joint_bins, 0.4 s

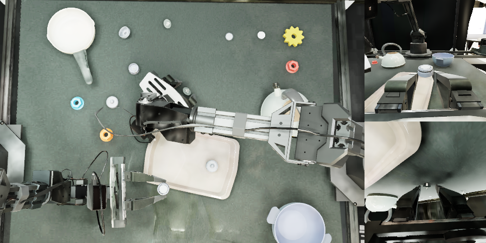R joints -10 49 -30 -26 89 -50, 180 -15 16, 37 -36 -85, 71 71 1, 38. L joints -16 28 57 -15 -88 2, -55 40 95, 1 -100 8, -100 -1 0, 24. Camera 7 17 856, 11 -3 -99, 0 -100 3

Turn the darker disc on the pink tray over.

128 126 128 127 128 128 199 128 128 128 128 128 128 76
